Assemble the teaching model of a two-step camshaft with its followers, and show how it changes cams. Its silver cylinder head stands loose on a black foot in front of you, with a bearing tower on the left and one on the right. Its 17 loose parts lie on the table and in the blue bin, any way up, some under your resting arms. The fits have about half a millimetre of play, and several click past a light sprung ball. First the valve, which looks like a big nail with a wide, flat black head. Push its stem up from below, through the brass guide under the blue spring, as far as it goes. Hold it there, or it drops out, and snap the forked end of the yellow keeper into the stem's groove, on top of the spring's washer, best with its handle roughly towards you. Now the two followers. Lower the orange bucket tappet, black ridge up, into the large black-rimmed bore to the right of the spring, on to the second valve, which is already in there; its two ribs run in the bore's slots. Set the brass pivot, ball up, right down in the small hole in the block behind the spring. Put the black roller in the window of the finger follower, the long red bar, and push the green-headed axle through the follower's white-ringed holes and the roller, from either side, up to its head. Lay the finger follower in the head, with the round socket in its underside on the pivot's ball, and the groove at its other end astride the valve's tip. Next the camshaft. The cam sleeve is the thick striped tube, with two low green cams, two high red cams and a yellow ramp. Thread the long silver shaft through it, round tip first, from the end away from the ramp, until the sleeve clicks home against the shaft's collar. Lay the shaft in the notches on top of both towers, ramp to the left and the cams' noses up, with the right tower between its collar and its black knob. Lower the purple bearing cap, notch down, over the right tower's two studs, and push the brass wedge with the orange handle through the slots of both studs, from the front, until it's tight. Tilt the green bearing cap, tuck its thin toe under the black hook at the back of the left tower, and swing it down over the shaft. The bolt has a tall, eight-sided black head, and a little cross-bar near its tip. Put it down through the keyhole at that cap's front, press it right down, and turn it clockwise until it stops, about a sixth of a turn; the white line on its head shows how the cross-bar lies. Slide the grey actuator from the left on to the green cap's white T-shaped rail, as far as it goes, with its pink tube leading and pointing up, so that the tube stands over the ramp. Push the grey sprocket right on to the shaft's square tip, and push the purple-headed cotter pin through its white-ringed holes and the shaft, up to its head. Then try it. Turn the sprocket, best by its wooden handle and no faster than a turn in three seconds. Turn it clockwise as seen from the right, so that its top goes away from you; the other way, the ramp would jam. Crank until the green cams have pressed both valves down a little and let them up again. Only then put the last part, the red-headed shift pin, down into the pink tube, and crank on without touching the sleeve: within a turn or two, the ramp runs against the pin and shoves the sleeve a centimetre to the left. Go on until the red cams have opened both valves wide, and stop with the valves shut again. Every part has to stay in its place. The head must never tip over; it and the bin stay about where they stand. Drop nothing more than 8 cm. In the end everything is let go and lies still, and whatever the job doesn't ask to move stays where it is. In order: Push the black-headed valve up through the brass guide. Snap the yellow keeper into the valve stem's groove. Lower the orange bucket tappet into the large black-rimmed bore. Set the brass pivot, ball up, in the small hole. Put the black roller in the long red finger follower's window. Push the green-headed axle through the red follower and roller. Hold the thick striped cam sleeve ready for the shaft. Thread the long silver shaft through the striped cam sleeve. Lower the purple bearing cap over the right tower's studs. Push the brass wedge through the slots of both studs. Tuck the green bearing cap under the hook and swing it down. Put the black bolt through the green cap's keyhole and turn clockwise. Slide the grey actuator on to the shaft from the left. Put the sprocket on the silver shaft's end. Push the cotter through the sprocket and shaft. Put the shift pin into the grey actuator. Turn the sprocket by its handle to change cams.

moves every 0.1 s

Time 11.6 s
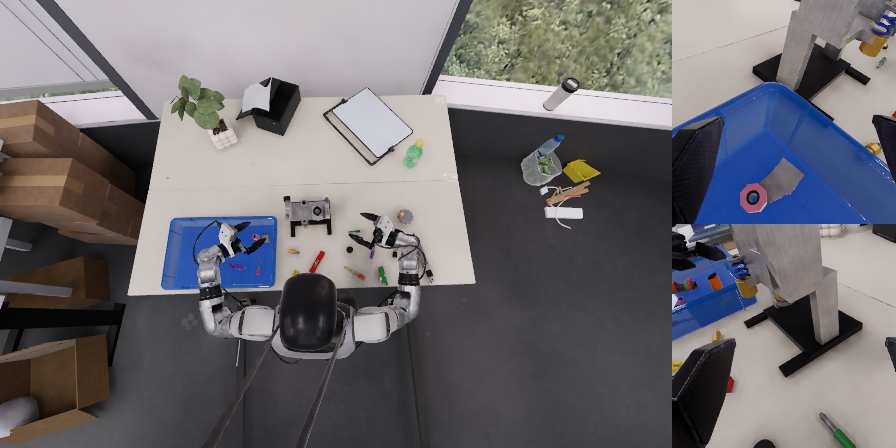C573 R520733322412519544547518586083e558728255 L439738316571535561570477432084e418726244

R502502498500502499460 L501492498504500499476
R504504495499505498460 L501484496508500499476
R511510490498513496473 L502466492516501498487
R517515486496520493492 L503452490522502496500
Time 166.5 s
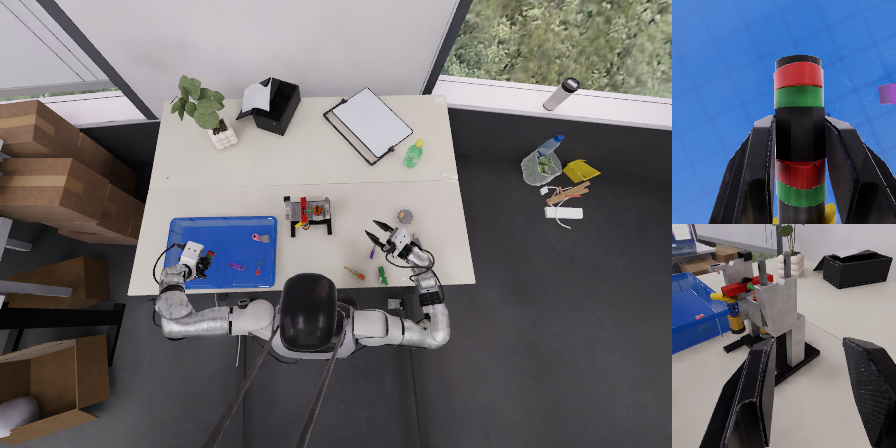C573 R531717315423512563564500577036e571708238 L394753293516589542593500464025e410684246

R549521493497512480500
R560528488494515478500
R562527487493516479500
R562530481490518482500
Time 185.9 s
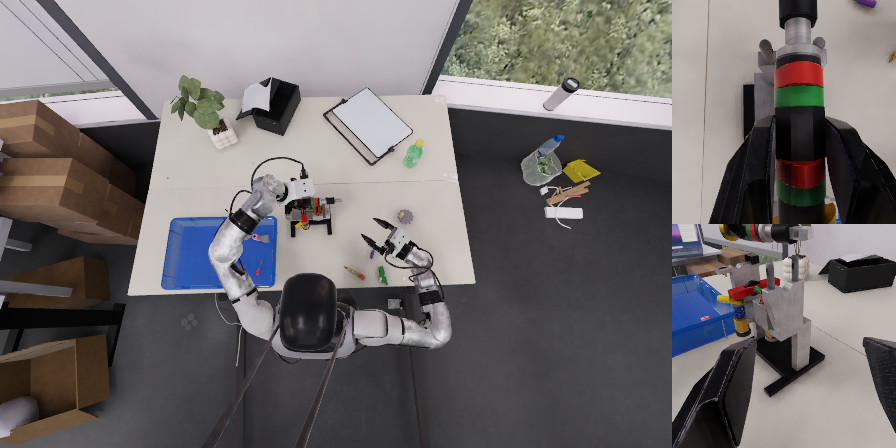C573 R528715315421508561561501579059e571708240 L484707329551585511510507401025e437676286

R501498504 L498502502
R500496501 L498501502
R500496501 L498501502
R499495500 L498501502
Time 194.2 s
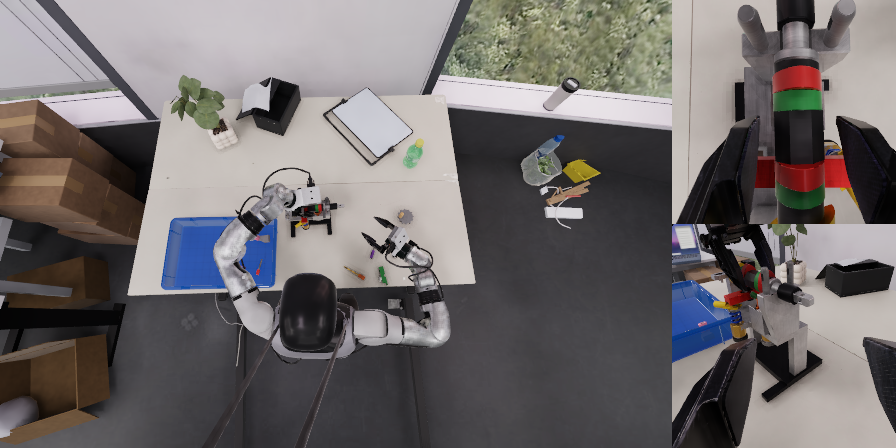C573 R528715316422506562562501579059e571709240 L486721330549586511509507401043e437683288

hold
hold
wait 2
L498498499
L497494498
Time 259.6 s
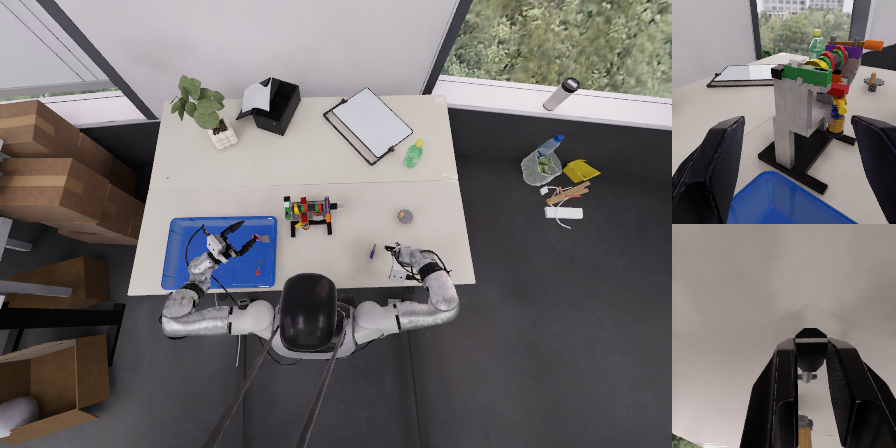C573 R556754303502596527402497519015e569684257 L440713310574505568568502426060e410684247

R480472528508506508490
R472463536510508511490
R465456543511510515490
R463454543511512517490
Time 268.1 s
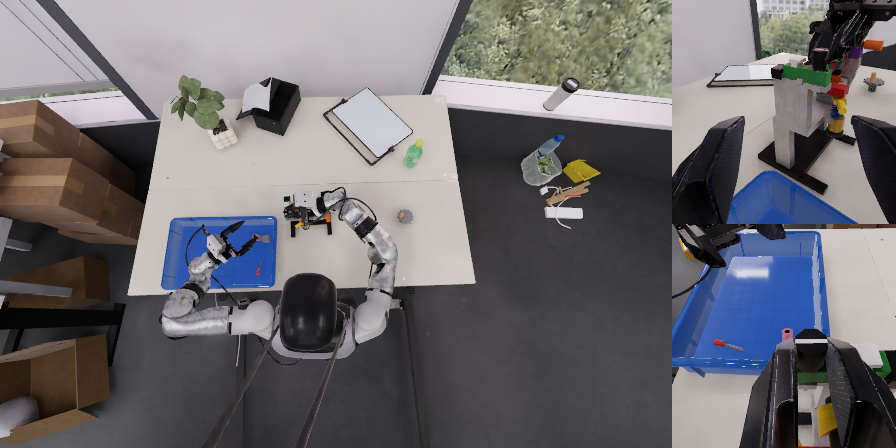C573 R464713324409541493493501600015e536699291 L440713310574505568568502426060e410684247

R500503500
R500502500
R500502500
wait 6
R500501500500506499490
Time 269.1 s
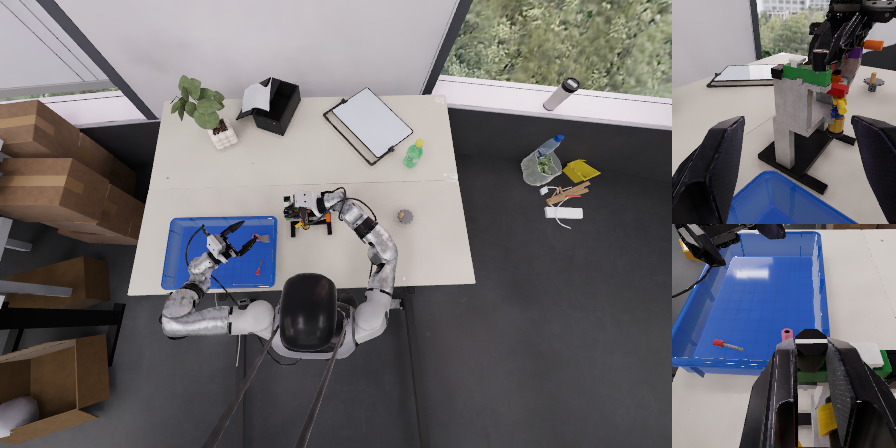C573 R464713324409541494494501600015e537699291 L440713310574505568568502426060e410684247

R500501500500512499490
R500501501500517499490
R500501502499518499490
R500501501499518500490
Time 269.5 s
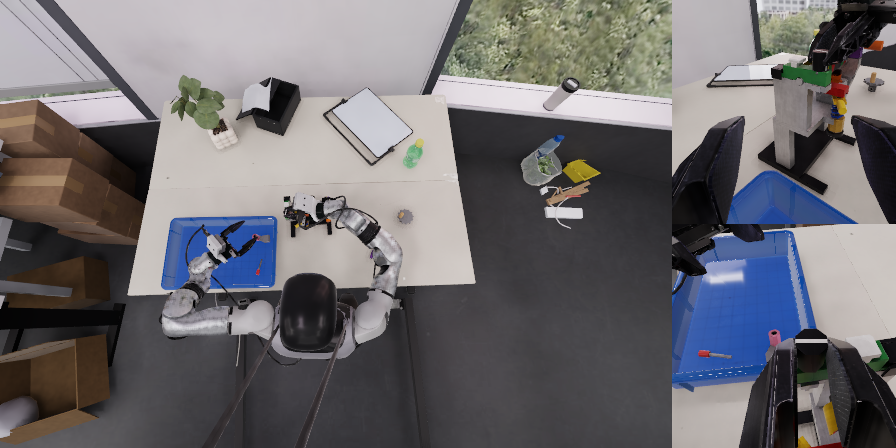C573 R464713324409541510512500599016e540701290 L440713310574505568568502426060e410684247

R500501501500518500490
R501501502500518499490
R501501501500517499490
R501501501500517500490
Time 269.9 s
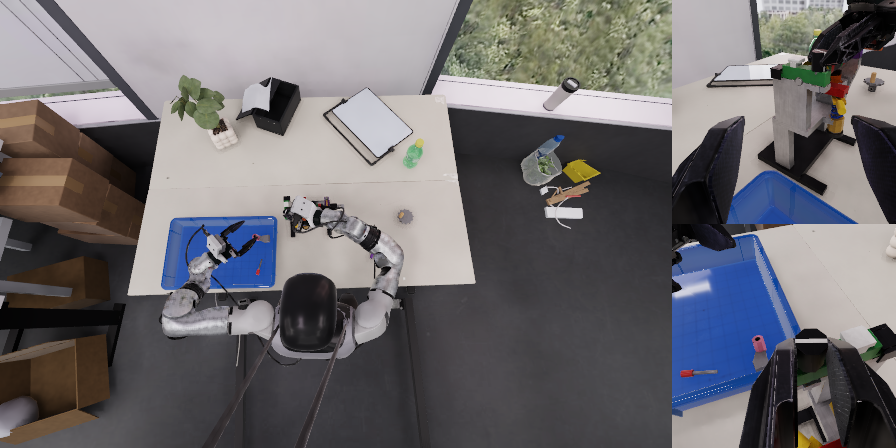C573 R464713324414541529532500595016e541703289 L440713310574505568568502426060e410684247

R501501501500517500490
R502501502500518499490
R502501502499518499490
R502501501499518500490
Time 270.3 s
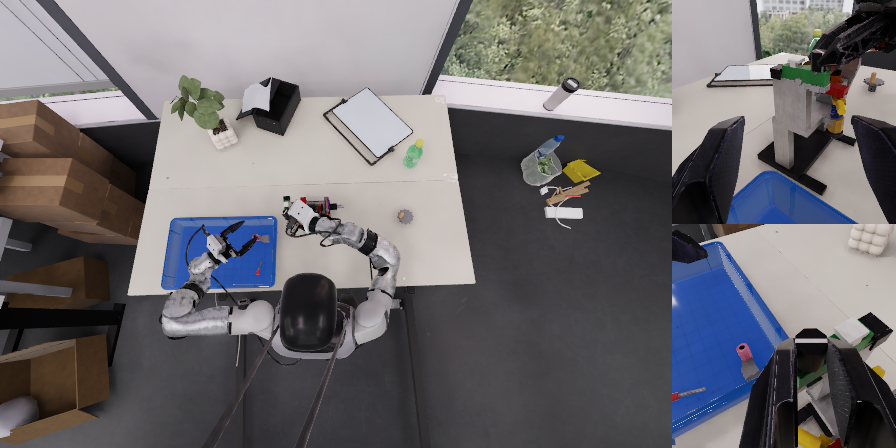C573 R464713325422542546551500586016e539706289 L440713310574505568568502426060e410684247

R503501502500518500490
R503501501500517500490
R503501501500517499490
R503501501499517500490e482514498
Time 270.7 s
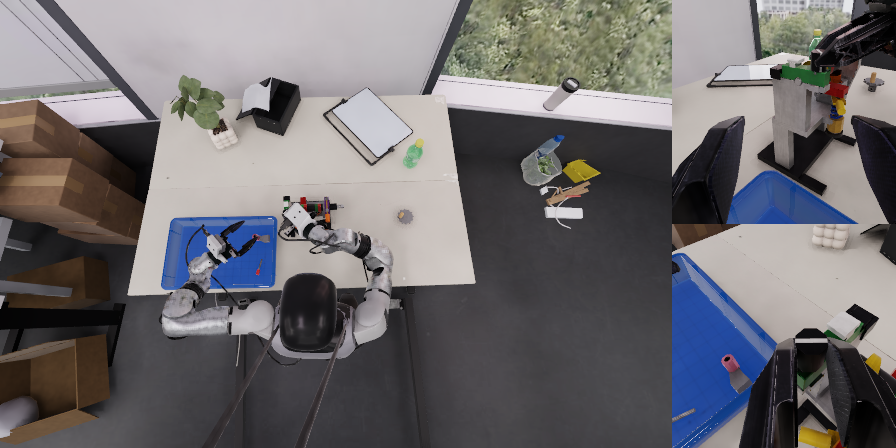C573 R464713325433541562567499574016e535710289 L440713310574505568568502426060e410684247

R503502501499518500490e480514497
R505501503500518500490
R504501502500518499490
R503501501500518500490
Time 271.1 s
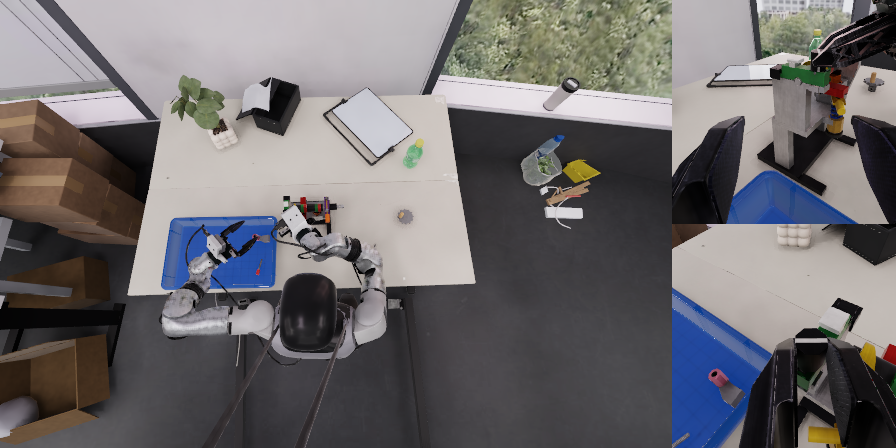C573 R465713325447541574581499558016e528714288 L440713310574505568568502426060e410684247

R504501502500518500490
R504501502500518500490
R504501502500518499490
R504501502501512499490
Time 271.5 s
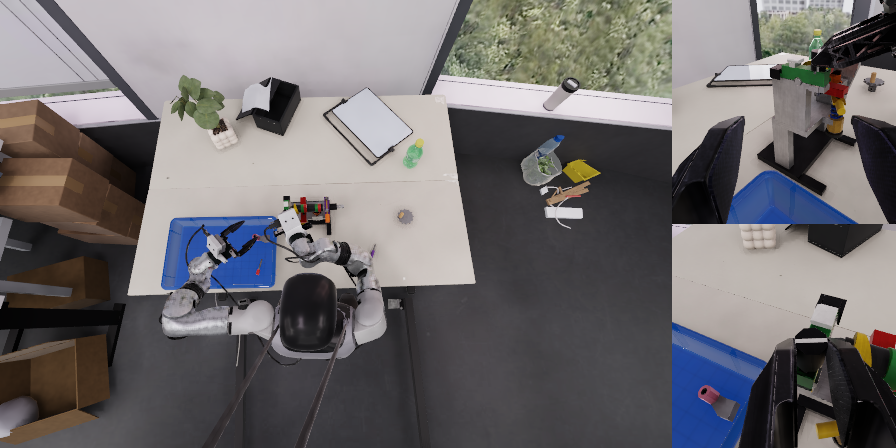C573 R465713325461542582590500543016e522715288 L440713310574505568568502426060e410684247

R503501502501506499490
R502501501
R502501501
R502501501
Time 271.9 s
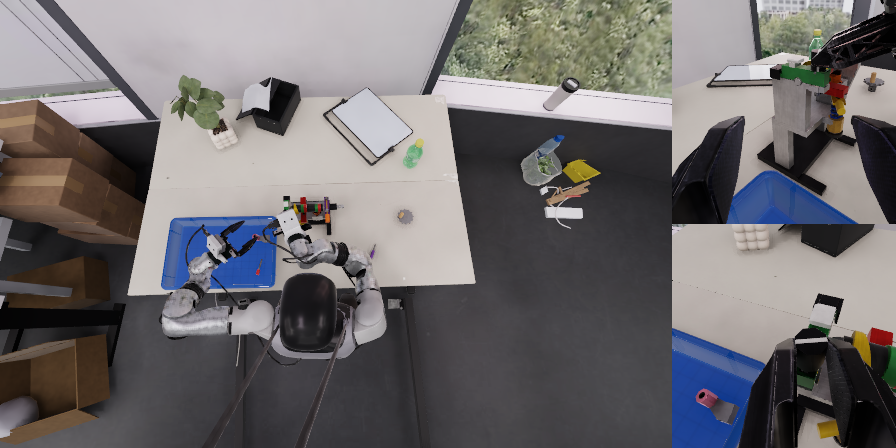C573 R465713325465541584592500539016e520715287 L440713310574505568568502426060e410684247

R503501502
R502501501
R502501501
hold
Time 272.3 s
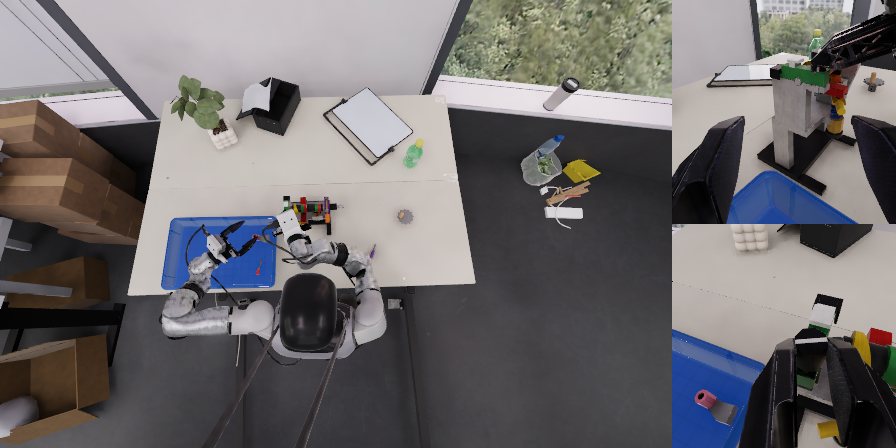C573 R465713325465541584592499539016e520715287 L440713310574505568568502426060e410684247

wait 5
R500500500500499500490
R499499499500498500490
R500499499500498500519
R500499499500498500519
R498499498499498501514
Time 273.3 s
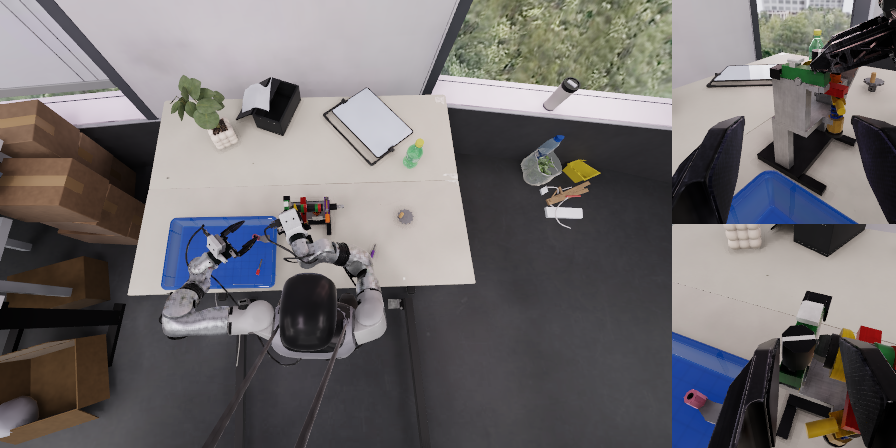C573 R467714326467541585593497537033e521716287 L440713310574505568568502426060e410684247

R493496496500496502500
R493496496500496502500
R494496496500497502500
R496497497
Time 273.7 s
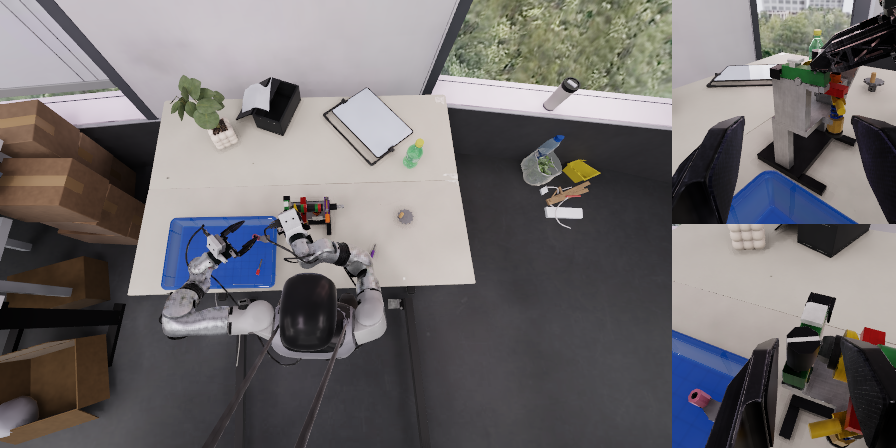C573 R466714326465541584592498539034e521716287 L440713310574505568568502426060e410684247

R498498499
R498498499
hold
hold
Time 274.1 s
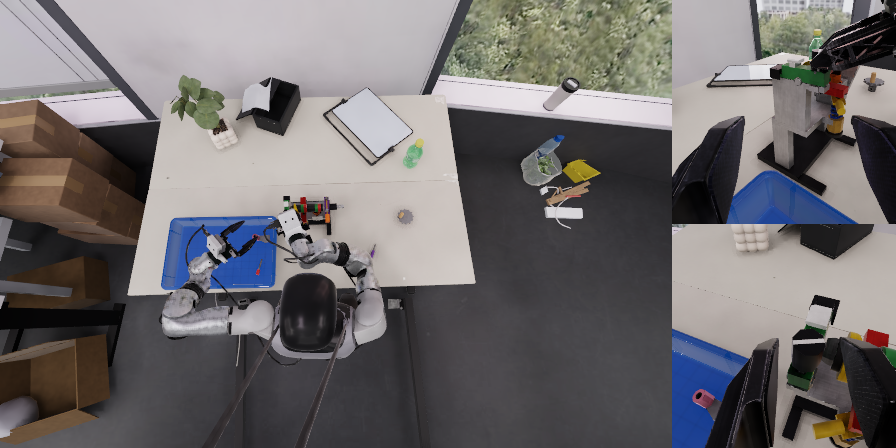C573 R465713325464541584592499540034e521715287 L440713310574505568568502426060e410684247

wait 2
R500499498
R501499497
R501497494
R502497492500501500500
R502497493
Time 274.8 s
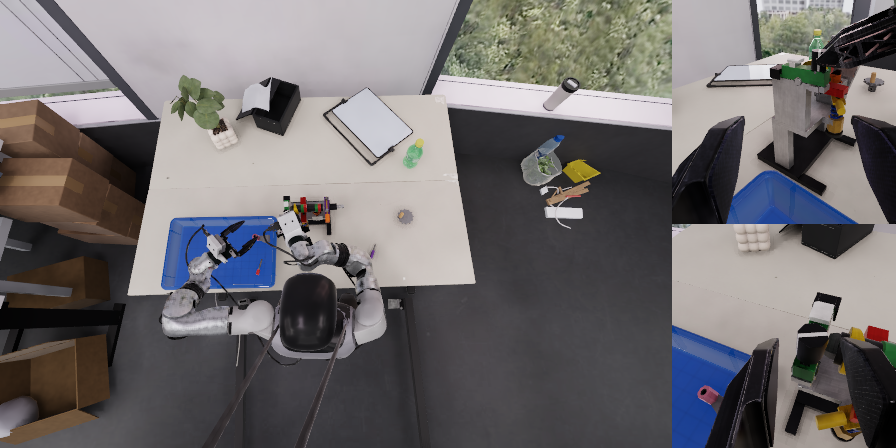C573 R466712323464541584592499540034e521715287 L440713310574505568568502426060e410684247

R502498494
R503499496
R502499496
R502500495
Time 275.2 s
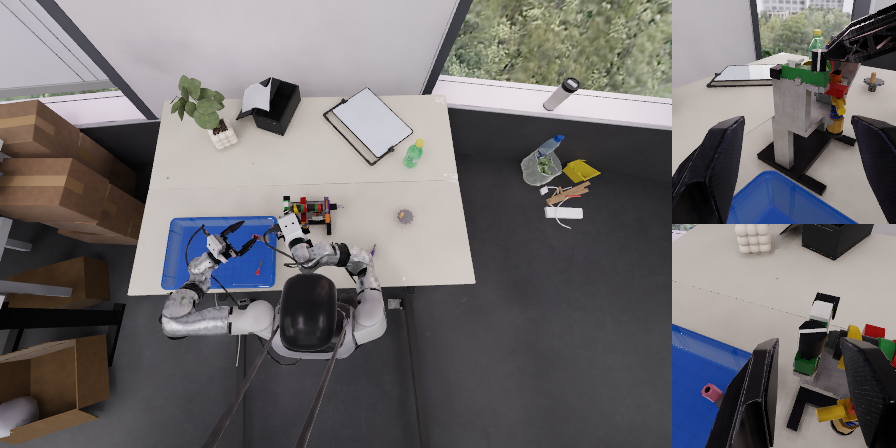C573 R466711322464540584592499540034e522713288 L440713310574505568568502426060e410684247

R502501495
R503501495
R503501495
R504501496
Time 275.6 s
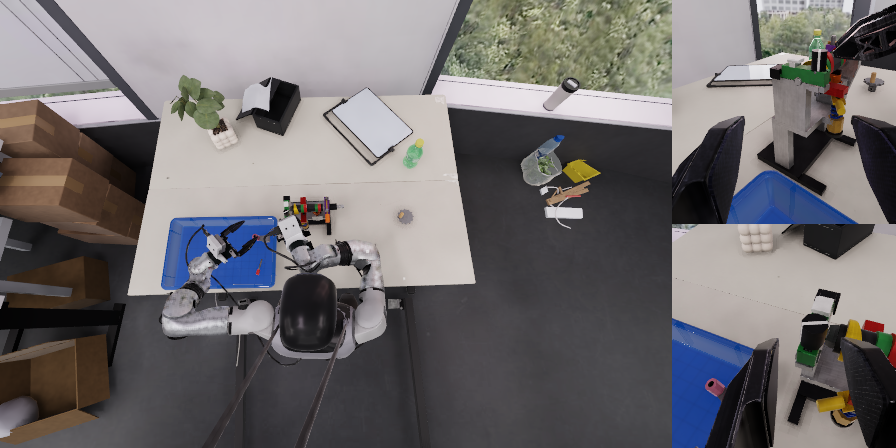C573 R466710319463540584592499540034e525707291 L440713310574505568568502426060e410684247

R503501496
R504501496
R505499496
R505499496 L508492506504503500487
